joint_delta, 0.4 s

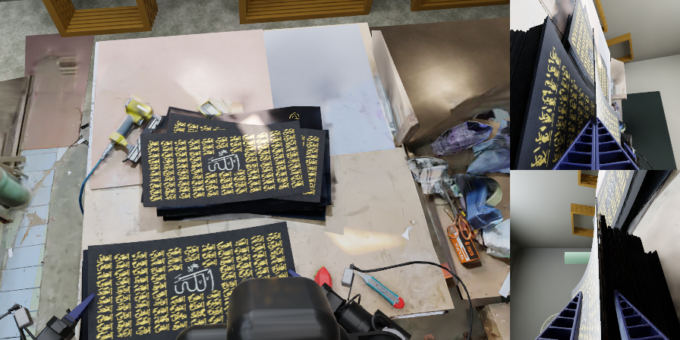R joints 47 -20 1 -135 -111 47 -104, 221 -97 143, 73 67 -12, -3 -14 -99, 36. L joints 46 31 51 -102 138 80 103, 178 414 197, 83 -51 -23, 8 -31 95, 3. Camera 71 14 1201, 40 -2 -92, -4 -100 0

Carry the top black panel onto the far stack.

R500499501500499498499495 L502500498500502499503497
